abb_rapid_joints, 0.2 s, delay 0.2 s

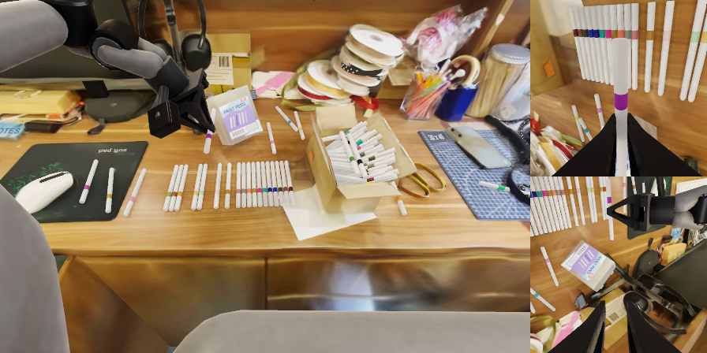R joints -90 27 -54 -51 30 -72 -85, 525 -8 364, -1 67 -74, 0 74 67, 17. L joints -67 57 -52 -84 -22 -73 -48, 484 171 148, 4 -47 -88, -2 88 -47, 8. Torso joints 451. Base. Camera 65 59 441, 70 1 -71, 1 -100 0
T_ROB_R: MoveAbsJ [-89.9,27.1,-53.8,-51.3,29.9,-71.6,-84.6], vmax, fine, tool0;
T_ROB_R: g_MoveTo 16.7;
T_ROB_L: MoveAbsJ [-67.1,57.3,-52.3,-83.7,-22.3,-72.8,-47.7], vmax, fine, tool0;
T_ROB_L: g_MoveTo 8.2;
Set_torso [451.5];
Set_base [0.0,0.0,0.0];

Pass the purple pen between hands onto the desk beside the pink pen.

T_ROB_R: g_MoveTo 16.4;
T_ROB_L: MoveAbsJ [-53.6,65.1,-44.2,-89.4,-39.2,-75.2,-56.4], vmax, fine, tool0;
T_ROB_L: g_MoveTo 0.0;
